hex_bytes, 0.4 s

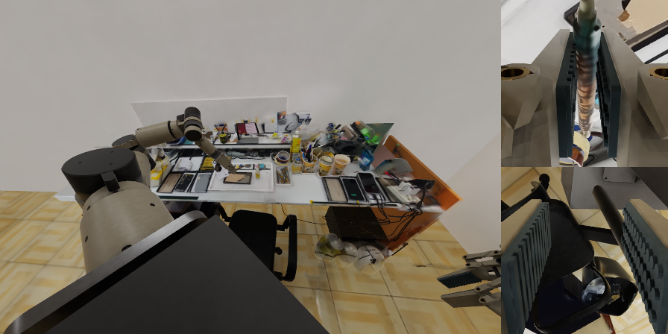R 350 392 71, -34 94 1, -60 -21 -77, 29. L -125 540 592, 28 89 35, -71 -5 71, 7. Base. Head 46 43. Camera 712, -4 66 75, 100 7 0

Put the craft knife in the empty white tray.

8008008008008008009B298FE389296027D5555FCB7FE804800800800
